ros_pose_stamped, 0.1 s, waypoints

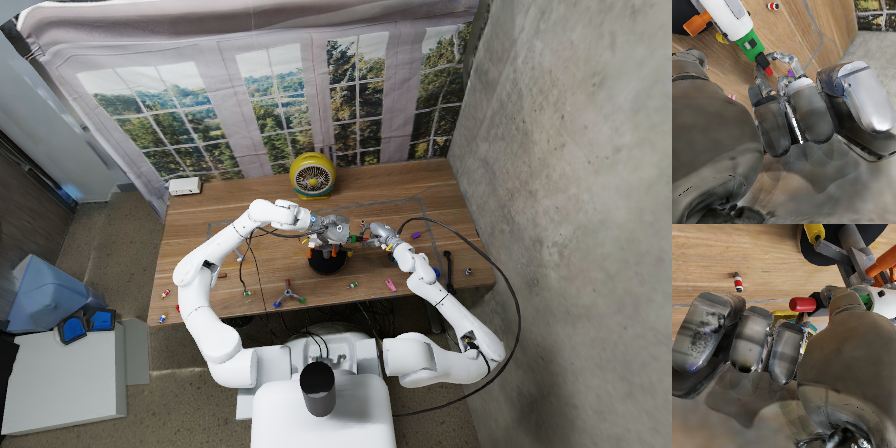R 526 -172 194, 13 56 -82, -97 24 1, 16, tips -34 -153 236, -33 -177 236, -11 -149 138, 8 -150 135, 27 -154 126. L 466 -66 312, 45 5 -89, 14 -99 1, 52, tips -58 137 235, -58 200 235, -27 152 133, -6 155 129, 17 164 122. Camera -182 -35 1406, 55 -3 -84, -7 -100 -1
right_pose: {position: {x: 0.5260, y: -0.1716, z: 0.1940}, orientation: {x: -0.586, y: 0.751, z: 0.192, w: 0.235}}
right_gripper: {position: 0.0155}
right_thumb: {thumb_x: -0.0339, thumb_y: -0.1527, thumb_z: 0.2356}
right_index: {index_x: -0.0333, index_y: -0.1769, index_z: 0.2362}
right_middle: {middle_x: -0.0111, middle_y: -0.1487, middle_z: 0.1380}
right_ring: {ring_x: 0.0084, ring_y: -0.1497, ring_z: 0.1353}
right_little: {little_x: 0.0275, little_y: -0.1544, little_z: 0.1261}
left_pose: {position: {x: 0.4658, y: -0.0659, z: 0.3116}, orientation: {x: -0.971, y: -0.068, z: -0.230, w: 0.012}}
left_gripper: {position: 0.0524}
left_thumb: {thumb_x: -0.0577, thumb_y: 0.1370, thumb_z: 0.2347}
left_index: {index_x: -0.0583, index_y: 0.2002, index_z: 0.2347}
left_middle: {middle_x: -0.0265, middle_y: 0.1518, middle_z: 0.1332}
left_ring: {ring_x: -0.0057, ring_y: 0.1552, ring_z: 0.1290}
left_little: {little_x: 0.0167, little_y: 0.1637, little_z: 0.1219}

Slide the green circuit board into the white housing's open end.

right_pose: {position: {x: 0.5275, y: -0.1609, z: 0.1942}, orientation: {x: -0.585, y: 0.751, z: 0.193, w: 0.237}}
right_gripper: {position: 0.0000}
right_index: {index_x: -0.0332, index_y: -0.1768, index_z: 0.2362}
left_pose: {position: {x: 0.4666, y: -0.0659, z: 0.3121}, orientation: {x: -0.970, y: -0.071, z: -0.231, w: 0.013}}
left_gripper: {position: 0.0542}
left_thumb: {thumb_x: -0.0574, thumb_y: 0.1378, thumb_z: 0.2346}
left_index: {index_x: -0.0581, index_y: 0.1997, index_z: 0.2347}
